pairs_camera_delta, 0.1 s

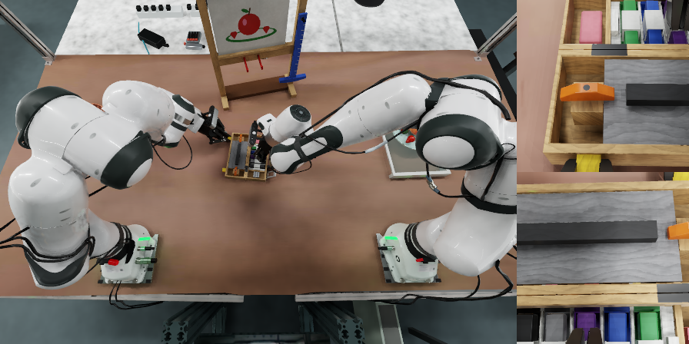R -8 -76 986, -40 29 87, 9 -93 35, 5. L -143 -155 1031, 65 33 69, -9 93 -35, 17. Camera 928, -1 -36 -93

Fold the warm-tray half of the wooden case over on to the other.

R: position x=+4 y=+3 z=+4 rotation rx=-0.3 ry=+0.4 rz=-0.2 grip=+1 | L: position x=+4 y=-12 z=-35 rotation rx=-0.5 ry=+2.0 rz=-0.8 grip=-17
